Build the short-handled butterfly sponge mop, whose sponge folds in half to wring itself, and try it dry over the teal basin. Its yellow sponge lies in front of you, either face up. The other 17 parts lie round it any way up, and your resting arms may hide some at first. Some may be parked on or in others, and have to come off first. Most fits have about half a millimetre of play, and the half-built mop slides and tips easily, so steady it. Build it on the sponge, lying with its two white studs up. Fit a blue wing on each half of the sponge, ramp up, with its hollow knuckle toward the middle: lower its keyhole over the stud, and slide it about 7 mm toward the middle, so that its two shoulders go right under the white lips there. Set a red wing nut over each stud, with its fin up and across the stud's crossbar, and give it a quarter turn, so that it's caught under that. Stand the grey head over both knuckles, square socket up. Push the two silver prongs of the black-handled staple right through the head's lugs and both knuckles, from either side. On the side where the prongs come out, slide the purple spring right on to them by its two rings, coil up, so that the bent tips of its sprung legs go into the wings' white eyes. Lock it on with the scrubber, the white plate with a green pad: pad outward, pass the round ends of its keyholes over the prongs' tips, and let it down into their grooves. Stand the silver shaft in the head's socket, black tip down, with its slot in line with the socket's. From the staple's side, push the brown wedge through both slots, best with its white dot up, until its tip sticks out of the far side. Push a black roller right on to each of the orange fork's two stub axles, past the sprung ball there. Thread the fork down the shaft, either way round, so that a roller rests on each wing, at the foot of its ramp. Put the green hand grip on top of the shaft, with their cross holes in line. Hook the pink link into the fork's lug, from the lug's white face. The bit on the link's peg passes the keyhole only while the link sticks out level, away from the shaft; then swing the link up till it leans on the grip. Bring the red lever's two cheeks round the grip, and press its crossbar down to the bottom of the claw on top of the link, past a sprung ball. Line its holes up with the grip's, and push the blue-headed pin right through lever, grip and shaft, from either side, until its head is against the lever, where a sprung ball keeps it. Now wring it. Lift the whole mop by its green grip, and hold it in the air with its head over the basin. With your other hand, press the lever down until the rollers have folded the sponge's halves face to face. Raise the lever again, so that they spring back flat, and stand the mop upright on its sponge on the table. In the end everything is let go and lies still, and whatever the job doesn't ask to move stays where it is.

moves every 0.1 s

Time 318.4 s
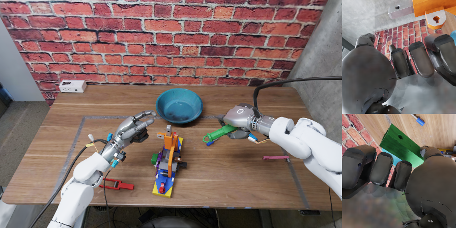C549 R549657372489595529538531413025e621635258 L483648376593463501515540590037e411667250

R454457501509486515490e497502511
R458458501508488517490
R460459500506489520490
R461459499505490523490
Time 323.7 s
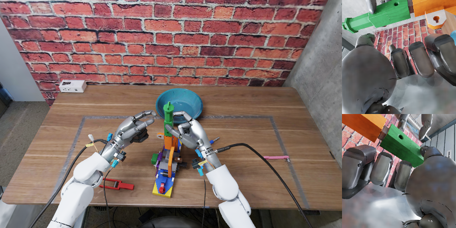C549 R498645370406474523477497403025e572674242 L483648376593463501515540590037e411667250

hold
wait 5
R500501500500500500524
R500501500500500500524
R500501500500500500521
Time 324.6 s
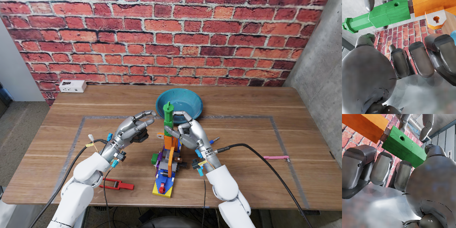C549 R498646370406474523477497403042e572674242 L483648376593463501515540590037e411667250

hold
R500498499
hold
hold
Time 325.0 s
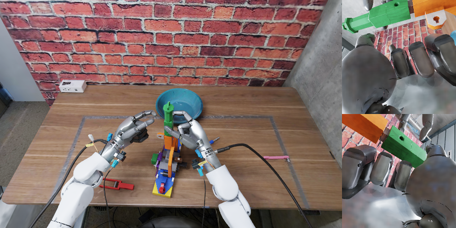C549 R498646370406474523477497403044e572674242 L483648376593463501515540590037e411667250

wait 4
R508502498
R516505497
R528509497500500498488
R534512497500500496488
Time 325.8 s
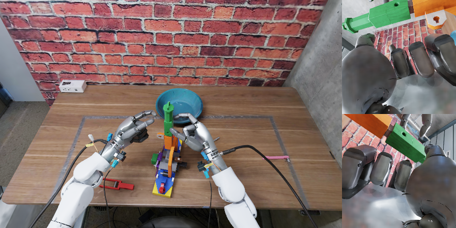C549 R504648368406475522478498402037e576673240 L483648376593463501515540590037e411667250

R540517501499500491494
R542521504499499486500
R547522506499499482500
R550522507499498481500
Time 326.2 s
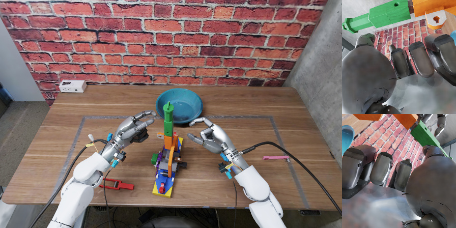C549 R520656368402494519481500402034e589668239 L483648376593463501515540590037e411667250

R554525508499498479500
R556526509499498478500
R558525509499498478500
R558525509500498477500
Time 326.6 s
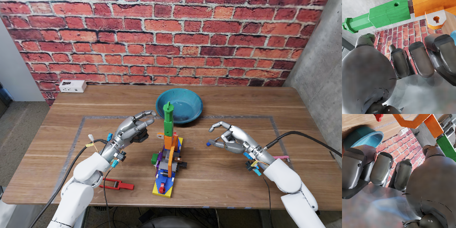C549 R541668370404524515485502401034e603659241 L483648376593463501515540590037e411667250

R559525510500498477500
R559525510499498477500
R559524510499499477500
R559524510500498477500
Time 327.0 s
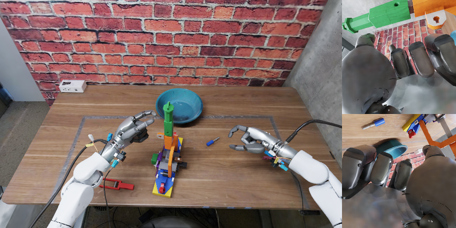C549 R560678371414550511489504401034e612651246 L483648376593463501515540590037e411667250

R558524510500498477500e519473519
R558524511499498477500e516474521
R557526509498497477500
R557526509499497478500
